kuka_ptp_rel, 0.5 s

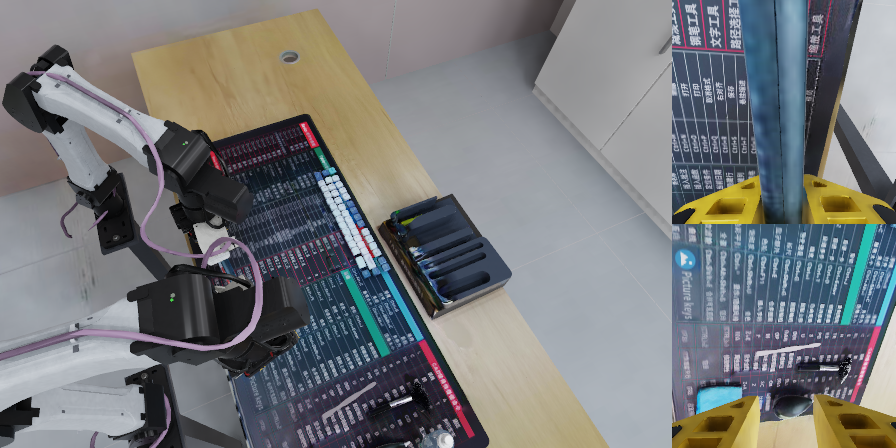R joints -7 72 77 -78 -5 -106, 249 -266 231, 29 5 -96, 94 16 30, 26. L joints -47 101 81 -75 0 37, 204 30 129, -5 6 -100, -99 -10 4, 15. Camera 258 -460 884, 21 46 -86, 92 -40 1

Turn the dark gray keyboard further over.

R: PTP_REL {A1 0.00, A2 0.00, A3 0.00, A4 0.00, A5 0.00, A6 0.49}
R: GRIP(27.1)
L: PTP_REL {A1 -0.06, A2 0.89, A3 -4.02, A4 3.95, A5 0.42, A6 3.49}
L: GRIP(0.0)
